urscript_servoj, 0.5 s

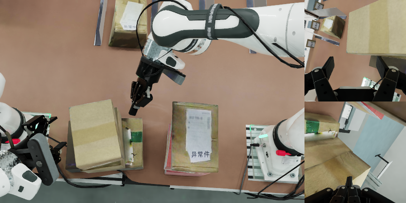R joints 42 2 26 -124 63 111 112, 12 48 317, -77 34 -53, -63 -37 68, 0. L joints -104 -55 -31 -156 21 100 -46, -67 255 363, 65 -31 -69, -76 -26 -60, 79. Camera -231 -14 1160, 31 0 -95, 4 -100 1
servoj([0.7355, 0.0422, 0.4465, -2.1626, 1.0925, 1.9300, 1.9554]) # right
rq_move(255) # right
servoj([-1.8149, -0.9594, -0.5428, -2.7286, 0.3598, 1.7430, -0.8047]) # left
rq_move(29) # left

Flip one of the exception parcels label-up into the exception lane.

servoj([0.7359, 0.0547, 0.4492, -2.1436, 1.1429, 1.8963, 1.9473]) # right
servoj([-1.8789, -1.0190, -0.5193, -2.7672, 0.3119, 1.7089, -0.7563]) # left
rq_move(30) # left
